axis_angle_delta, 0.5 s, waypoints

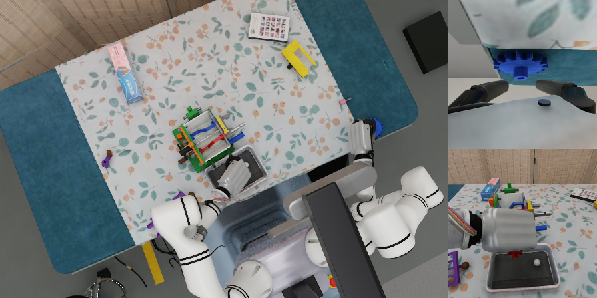R 224 -479 40, 1 -77 -64, 100 2 0, 31, tips -11 70 130, -10 125 137, -17 87 82, -34 86 77, -53 91 74. L 302 26 89, 35 10 -93, 22 -98 -2, 19, tips -5 73 133, -4 117 140, 7 85 85, 25 87 81, 44 93 78. Camera 255 77 1385, 10 -5 -99, -44 -90 0

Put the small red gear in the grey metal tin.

right position: 0.0 0.0 0.0; rotation: 0.74 0.25 0.62 0.2; gripper: 3.7; thumb: 0.0 0.1 0.0; index: 0.0 -0.1 0.0; middle: 0.0 0.0 0.0
left position: -0.9 -0.5 -5.8; rotation: -0.74 0.47 0.47 1.0; gripper: 0.0; thumb: 0.0 0.0 0.0; middle: 0.0 0.0 0.0; little: 0.0 0.0 0.0
